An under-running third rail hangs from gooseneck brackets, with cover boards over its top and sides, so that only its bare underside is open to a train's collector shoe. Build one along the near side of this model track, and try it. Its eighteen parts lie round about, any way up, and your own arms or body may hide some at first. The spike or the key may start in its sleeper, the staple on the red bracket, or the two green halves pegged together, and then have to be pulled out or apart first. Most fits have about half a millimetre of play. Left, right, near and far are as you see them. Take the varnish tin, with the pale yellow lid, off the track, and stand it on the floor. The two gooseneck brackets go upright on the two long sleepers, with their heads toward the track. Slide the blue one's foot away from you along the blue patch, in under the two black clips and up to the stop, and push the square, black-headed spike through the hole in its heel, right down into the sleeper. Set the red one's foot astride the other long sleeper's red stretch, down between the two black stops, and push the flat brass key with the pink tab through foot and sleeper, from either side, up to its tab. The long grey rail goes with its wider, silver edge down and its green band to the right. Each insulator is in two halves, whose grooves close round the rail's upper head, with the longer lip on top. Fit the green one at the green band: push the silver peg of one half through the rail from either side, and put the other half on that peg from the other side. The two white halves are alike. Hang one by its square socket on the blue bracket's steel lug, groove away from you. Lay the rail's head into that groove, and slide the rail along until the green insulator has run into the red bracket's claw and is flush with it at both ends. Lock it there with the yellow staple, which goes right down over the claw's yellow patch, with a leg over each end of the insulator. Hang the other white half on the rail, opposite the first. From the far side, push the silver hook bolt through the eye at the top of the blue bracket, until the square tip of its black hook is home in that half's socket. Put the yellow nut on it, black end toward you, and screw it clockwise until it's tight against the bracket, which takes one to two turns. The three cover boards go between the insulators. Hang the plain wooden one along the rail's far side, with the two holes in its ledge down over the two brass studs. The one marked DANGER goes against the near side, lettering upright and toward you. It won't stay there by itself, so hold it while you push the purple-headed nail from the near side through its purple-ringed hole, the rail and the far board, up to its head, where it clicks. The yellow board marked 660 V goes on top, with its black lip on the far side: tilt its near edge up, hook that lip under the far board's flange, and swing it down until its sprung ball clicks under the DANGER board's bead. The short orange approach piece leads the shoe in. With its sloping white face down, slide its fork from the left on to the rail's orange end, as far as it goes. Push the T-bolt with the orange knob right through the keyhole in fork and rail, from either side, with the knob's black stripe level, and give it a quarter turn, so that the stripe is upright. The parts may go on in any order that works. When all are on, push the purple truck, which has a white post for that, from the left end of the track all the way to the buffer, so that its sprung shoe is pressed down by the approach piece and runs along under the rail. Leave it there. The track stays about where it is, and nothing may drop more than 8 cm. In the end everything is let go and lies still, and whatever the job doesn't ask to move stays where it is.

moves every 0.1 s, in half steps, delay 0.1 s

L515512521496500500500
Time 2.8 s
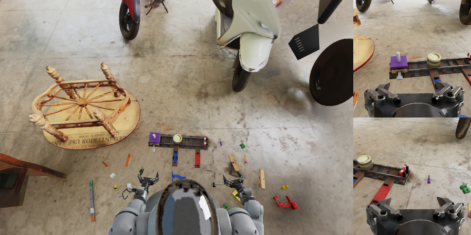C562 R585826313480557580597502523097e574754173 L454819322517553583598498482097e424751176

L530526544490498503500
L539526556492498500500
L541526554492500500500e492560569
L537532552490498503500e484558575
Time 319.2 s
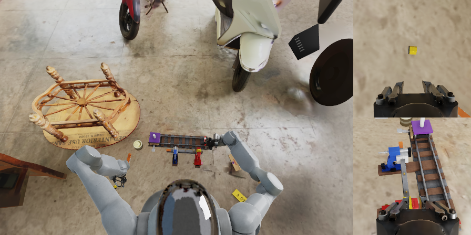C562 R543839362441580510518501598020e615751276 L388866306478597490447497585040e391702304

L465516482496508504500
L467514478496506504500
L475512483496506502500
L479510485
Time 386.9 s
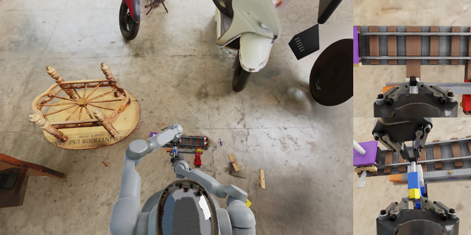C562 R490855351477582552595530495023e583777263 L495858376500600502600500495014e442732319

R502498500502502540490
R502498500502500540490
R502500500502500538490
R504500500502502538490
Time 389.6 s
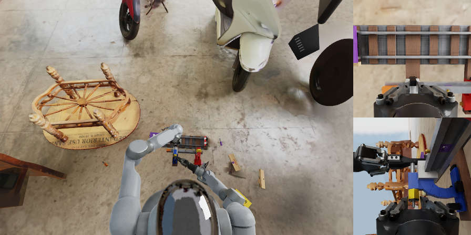C562 R493852351418501557501600499041e575780261 L496858375500600502600500494014e442732319

R498498498500500500507
hold
hold
hold
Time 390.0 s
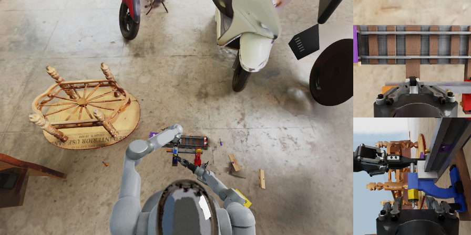C562 R493852351418501557501600499047e577780260 L496858375500600502600500494014e442732319

hold
R500502500499500484500
R500502500498500468500
R502486500502500464500
R500482502502498464500
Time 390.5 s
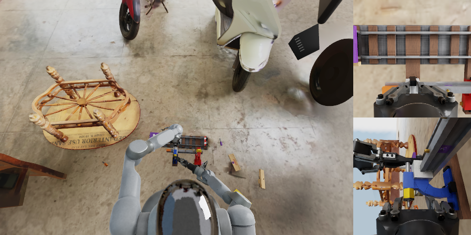C562 R493854351420519557521598497047e585779255 L496858375500600502600500494014e442732319

R498482500500498464500
R498484502500498464500
R494486498500498464500
R494486498500498464500
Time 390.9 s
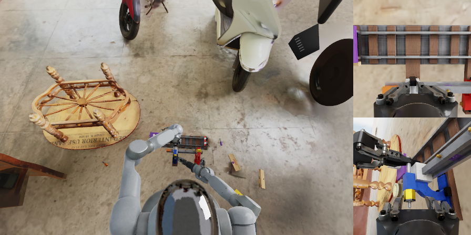C562 R493854352429542556548588495047e594776250 L496858375500600502600500494014e442732319

R492486496500496464500
R492490496500496462500e494504496
R492488500500498462500e484508499
R488486501500498466500
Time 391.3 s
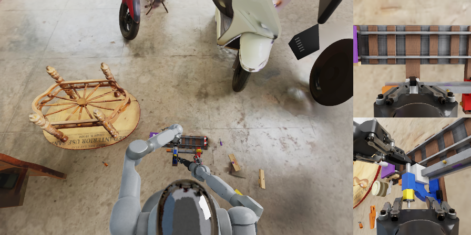C562 R493855351444562555571570494048e594776250 L496858375500600502600500494014e442732319

R486488499500498466500
R486490499498498464500
R482492497498496464500
R482490501500496464500
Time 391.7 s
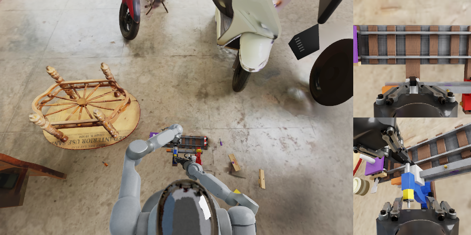C562 R493855352464576554588547493048e588778254 L496858375500600502600500494014e442732319

R484492497498496464500
R482492497498496464500
R484494501500498462500
R484498499498498462500
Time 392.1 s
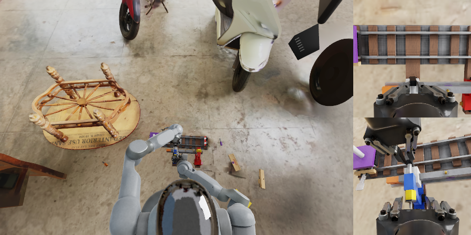C562 R492855352486584553598520493048e578780261 L496858375500600502600500494014e442732319

R484498497496496462500
R486498499498496462500
R488498499498498462500e431490550
R488500497498498462500e429484552
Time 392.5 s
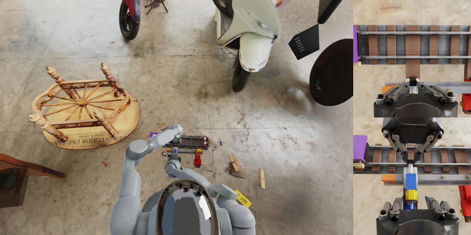C562 R492856351510586550599492493048e564780268 L496858375500600502600500494014e442732319

R488498503501496478460
R488502497500496494460
R500502500500500498464
R498500500500500500476
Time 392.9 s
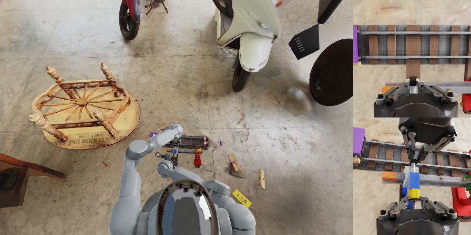C562 R490856351518584550598482495024e558778273 L495858375500600502600500494014e442732319

R498500500500500500476
R498500500500498500476
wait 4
R498502500501500516490
R498502500502500534490
R500500502502500542490
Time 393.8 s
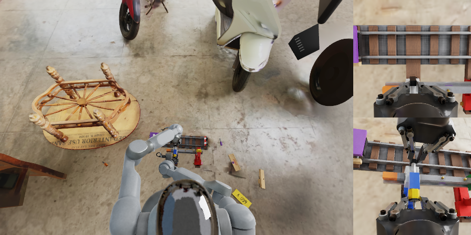C562 R490856351509585551600493495024e564778271 L495858375500600502600500494014e442732319

R500500502502500542490
R500500500502502540490e579492480
R502500500502502540490e575488476
R502500500502500540490
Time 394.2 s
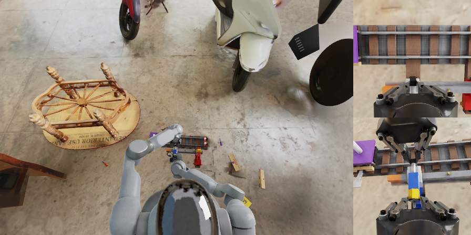C562 R490855351484583553597522495024e580778265 L495858375500600502600500494014e442732319

R502500502502500540490
R502500502502500540490
R502500502502502540490
R500500500500500500490
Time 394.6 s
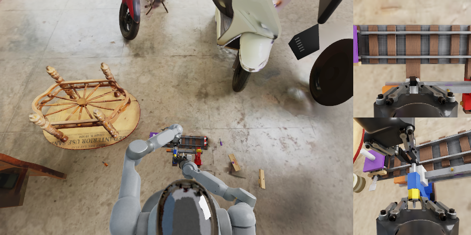C562 R490854351460574554586550495025e590776260 L495858375500600501600500494014e442732319

R500500500500500500490
R490496499501500510490
R500498498500500506490
hold
